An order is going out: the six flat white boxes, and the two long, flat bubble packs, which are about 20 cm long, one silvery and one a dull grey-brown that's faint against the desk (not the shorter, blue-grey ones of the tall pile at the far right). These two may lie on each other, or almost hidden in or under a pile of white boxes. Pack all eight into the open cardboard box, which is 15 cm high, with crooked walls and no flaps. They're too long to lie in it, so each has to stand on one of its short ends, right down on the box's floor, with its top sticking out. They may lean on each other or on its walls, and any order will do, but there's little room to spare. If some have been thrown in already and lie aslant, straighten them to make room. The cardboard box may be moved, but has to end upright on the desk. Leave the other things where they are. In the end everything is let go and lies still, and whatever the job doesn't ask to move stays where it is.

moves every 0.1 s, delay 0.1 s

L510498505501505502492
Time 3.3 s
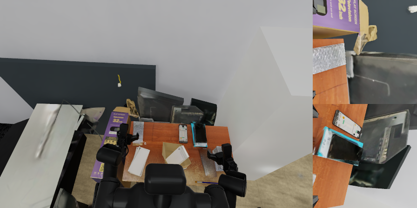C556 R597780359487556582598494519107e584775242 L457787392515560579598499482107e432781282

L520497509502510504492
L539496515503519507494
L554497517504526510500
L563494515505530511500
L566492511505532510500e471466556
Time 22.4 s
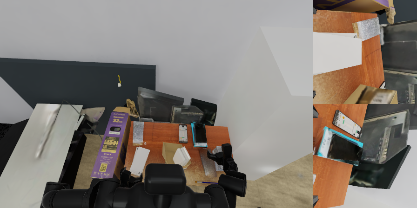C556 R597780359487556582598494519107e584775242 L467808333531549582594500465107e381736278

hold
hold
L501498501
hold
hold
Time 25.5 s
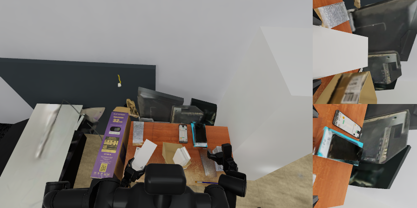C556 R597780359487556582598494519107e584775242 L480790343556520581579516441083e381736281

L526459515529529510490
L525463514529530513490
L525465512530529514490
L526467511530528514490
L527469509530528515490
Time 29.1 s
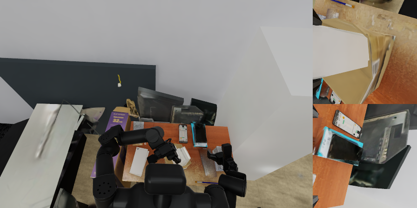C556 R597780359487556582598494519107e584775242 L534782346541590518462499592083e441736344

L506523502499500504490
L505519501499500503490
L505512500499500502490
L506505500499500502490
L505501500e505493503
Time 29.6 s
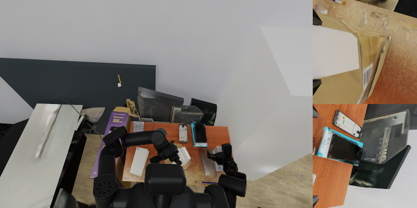C556 R597780359487556582598494519107e584775242 L537790347536592516462499592083e445738344

Le501494503
hold
hold
hold
L500500500500500500516
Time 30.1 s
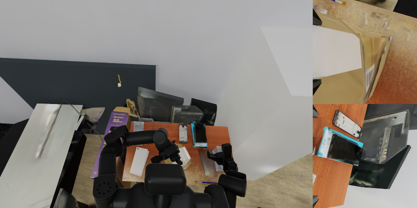C556 R597780359487556582598494519107e584775242 L537790347536592516462499592083e446737344

L500500500500500500516
L500500500500500500514
hold
hold
hold
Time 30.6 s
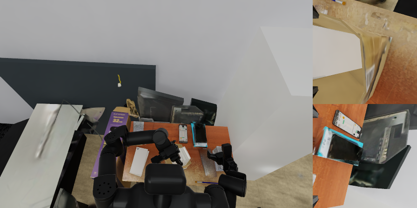C556 R597780359487556582598494519107e584775242 L537790347536592516462499592099e444736345

hold
L497490498
L493479497
L485471499493494496500
L479468500486488492500
L471481504478479487500
L467495503472474483500
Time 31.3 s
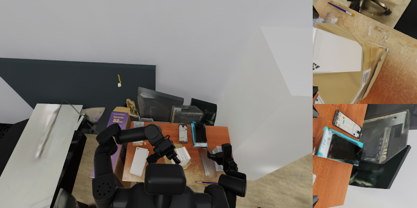C556 R597780359487556582598494519107e584775242 L530777345546589504448523583099e431735340

L464503502469472484508
L465501500469472484508
L467506500470472483506
L467511500470472483500
L468516498470472484500
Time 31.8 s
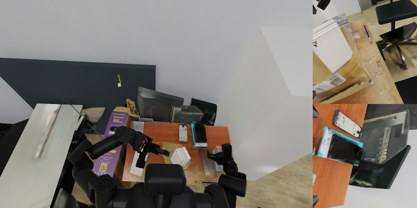C556 R597780359487556582598494519107e584775242 L513778345576565491438575523107e401742318

L470519498470471484500
L471522496470470484500
L471524495471470484500
L471525493472470484500
L471525491473470485500
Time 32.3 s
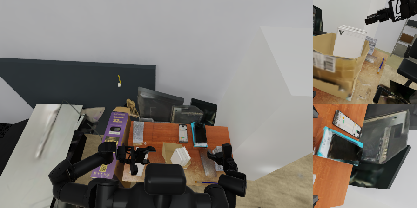C556 R597780359487556582598494519107e584775242 L499785346593533515477586453107e385738295

L472526488473469485500
L473525487474468485500
L474526484474468486500
L475525483475468486500
L476523483475467486500
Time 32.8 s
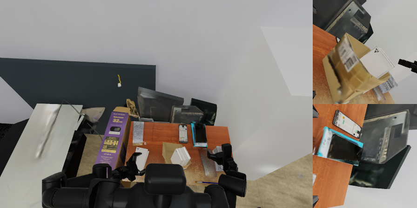C556 R597780359487556582598494519107e584775242 L485796342578521559541554427107e381734283

L477522483475466487500
L479522482476466488500
L481522482476466488500
L484522486478468489500
L486522489480470489500
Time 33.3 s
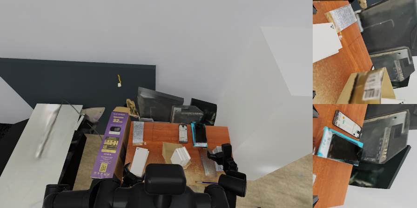C556 R597780359487556582598494519107e584775242 L472807336536538585589512457107e383740275

L491517493486478492500e510520481
L496512494491486495500e508514484
L497506497496493498500
hold
hold
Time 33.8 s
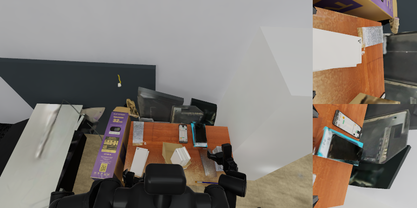C556 R597780359487556582598494519107e584775242 L470812334519548585598500478107e387747270

hold
L500506505
L500513510
L500515511500499500500
L500515510
L501513508
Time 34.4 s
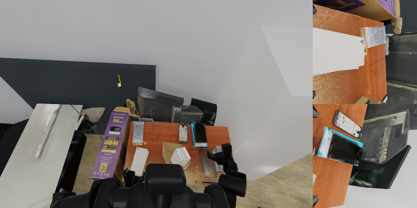C556 R597780359487556582598494519107e584775242 L470818337519549585598500479107e388750270

L501511506
L501506504500499500460
L500502502500499500460
L500500501500500500460
L500500501500500500460
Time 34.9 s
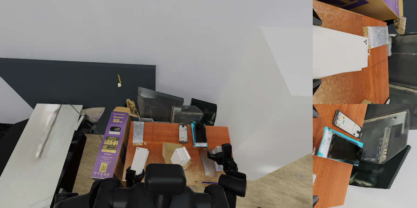C556 R597780359487556582598494519107e584775242 L470821339518549586598500480083e390752270

L500500501500500500460
L500500501500500500460
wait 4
L500489501501501500490
L501478501502502500490
L508460510512510500490
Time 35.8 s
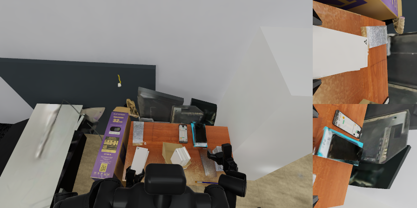C556 R597780359487556582598494519107e584775242 L470817339519548586598500479083e388750271

L516448517521518501490
L521443519526525503490
L526440518530530505490
L527443518531530508490
L526447517530530510490
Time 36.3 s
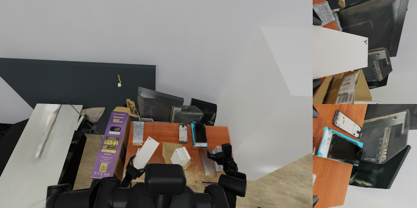C556 R597780359487556582598494519107e584775242 L483789347558510580576528441083e383740279

L526454513529530513490
L525460512530529515490
L525464509529528516490
L524466509530528517490
L525466506530528517490
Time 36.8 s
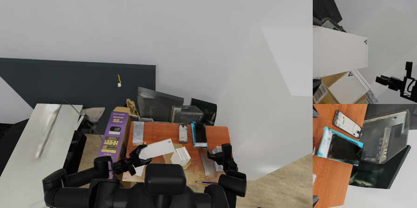C556 R597780359487556582598494519107e584775242 L497770350593504537522576439083e383736290

L525466506530526517490
L525466504531526517490
L525467503531526518490e525518538
L525468502531525518490e530514545
L525467500532524517490
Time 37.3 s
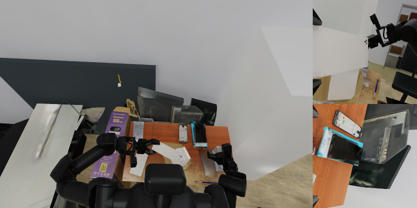C556 R597780359487556582598494519107e584775242 L509757351595532497468594489083e393740308

L525470498533524518490
L525472496533524519490
L525474496532524520490
L525475495532524520490
L524479494533523520490
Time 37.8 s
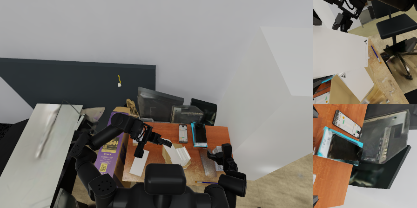C556 R597780359487556582598494519107e584775242 L521745349570571490445562557083e414731335

L522482494533522520490
L519490493530521519490
L517497494528519518490
L512502496520513514490
L507502498513509509490
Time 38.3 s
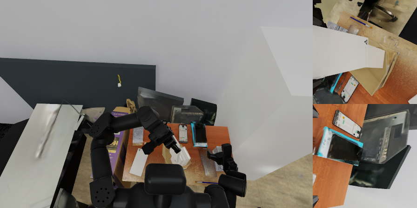C556 R597780359487556582598494519107e584775242 L530741347541590512459507591083e437710349

L502502500506504504490
hold
hold
hold
L500512500501499499490
L500522500502498498490
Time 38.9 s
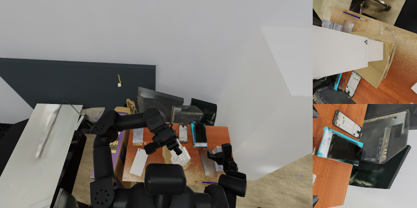C556 R597780359487556582598494519107e584775242 L531743347539590517462499592083e441710349

L498538497
L498549497500500498490
L497555494
L495555493
L496554494
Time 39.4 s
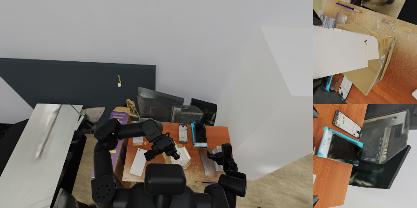C556 R597780359487556582598494519107e584775242 L530767347541589520461498592083e438727346

L497554494498500499490
L501543494497500501490
L504532495497500504490e508509497
L507523498498500504490e510500502
L505519500499500504490
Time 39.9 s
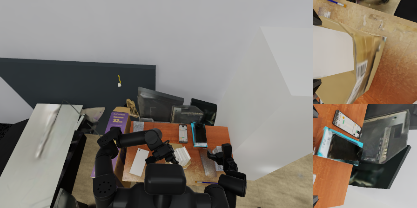C556 R597780359487556582598494519107e584775242 L531787346538591517460499592083e439740342

L506511500
L507505500499501501490
L504502499
hold
hold
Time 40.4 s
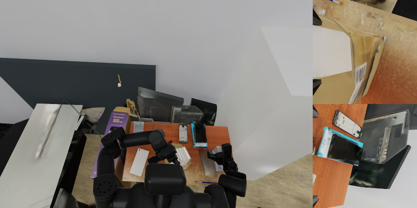C556 R597780359487556582598494519107e584775242 L533790346536592516461499592083e442740343

hold
L500500500500500500516
L500500500500500500516
L500500500500500500514
hold
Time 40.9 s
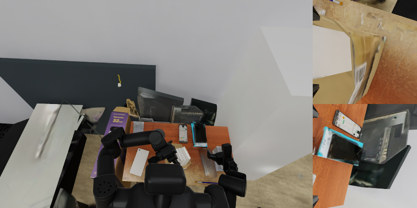C556 R597780359487556582598494519107e584775242 L533790346536592516461499592098e442739343

hold
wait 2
L497488498
L494477497
L485472500491492496500
L478471500482484491500
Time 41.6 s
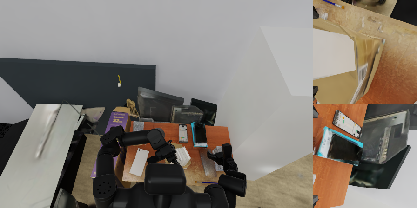C556 R597780359487556582598494519107e584775242 L530782344538592512458506590099e436738341

L472484504475476487500
L469497503470472484500
L467506502467470484508
L469507500467470483508
L469513500468469483506
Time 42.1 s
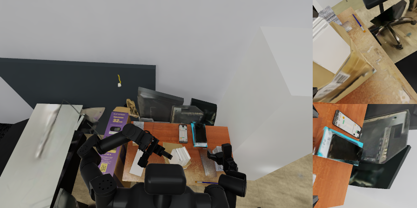C556 R597780359487556582598494519107e584775242 L516778345565576491434562543105e409743325

L469518500468469484500
L469522498468469484500
L469523497469469484500
L468525494469468485500
L469526493470467485500
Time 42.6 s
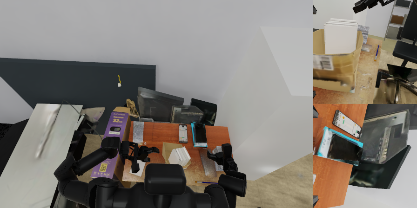C556 R597780359487556582598494519107e584775242 L502785345590544503460585465107e389742299

L469527490471467485500
L469528488471467485500
L469529486472466486500
L470529485473465487500
L471528482473465487500
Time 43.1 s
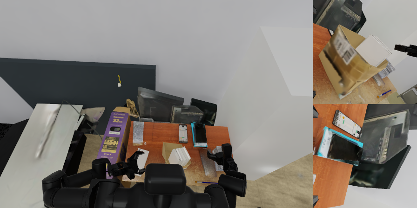C556 R597780359487556582598494519107e584775242 L486796343585525547525559423107e381734284

L472527480473464487500
L473527480474463488500
L475526480475463489500
L478527484477466490500
L482528487478468490500
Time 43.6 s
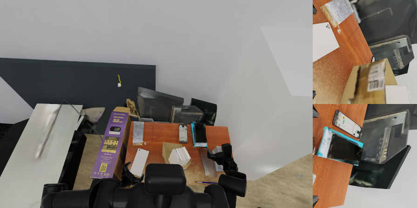C556 R597780359487556582598494519107e584775242 L472810336546538580583514446107e381737276

L488521491485476493500
L494514492490485495500
L497508496495493498500
L499503498e502503493
Le501501494
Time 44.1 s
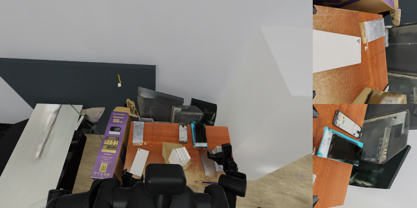C556 R597780359487556582598494519107e584775242 L468816333528548583595500468107e384743271

hold
hold
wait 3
L502506505500499500500
L503513510500498500500
L502516511
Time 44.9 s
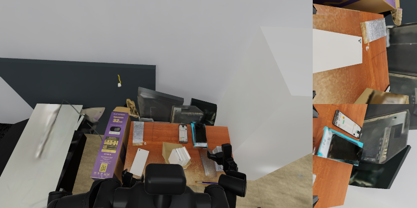C556 R597780359487556582598494519107e584775242 L469819335527549583595500469107e386746269

L502516510500498500500
L501514508
L501512506
L499507504500499500460
L499502502500499500460
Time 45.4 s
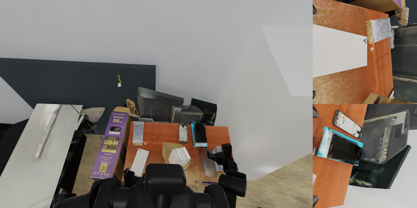C556 R597780359487556582598494519107e584775242 L470825338526549583596500471098e389751269

L499500502500499500460
L499500501500500500460
L499500501500500500460
L499500501500500500460
hold
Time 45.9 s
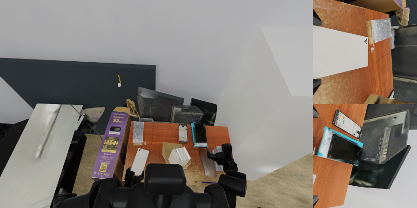C556 R597780359487556582598494519107e584775242 L469825338526549584596500471083e388750269

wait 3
L500488501501500500490
L500477502502501500490
L506459507511509499490
L509446511519516499490
L515439512525523500490
L521436512529527502490
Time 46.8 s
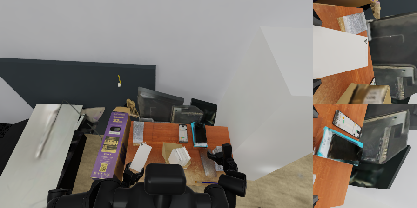C556 R597780359487556582598494519107e584775242 L474802342545527585587510451083e384742274

L524439514530529505490
L527441516530530507490
L526450515530529510490
L526458513530529512490
L526464511530529514490
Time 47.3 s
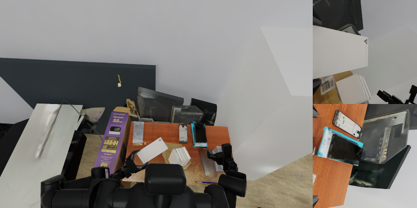C556 R597780359487556582598494519107e584775242 L488776347585501553544554428083e381734284

L525465511531528515490
L526466509531526516490
L526466509531525516490
L526467506532526517490
L526468506532525517490e527523539
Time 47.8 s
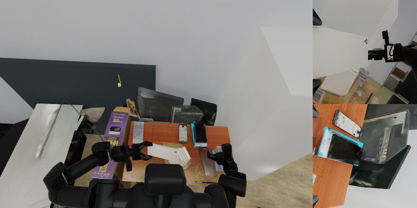C556 R597780359487556582598494519107e584775242 L501762349598519506485591462083e387738297

L527467504532524517490e532518547
L527468503533524516490
L527470501533524517490
L527472500533523518490
L527473498533523518490
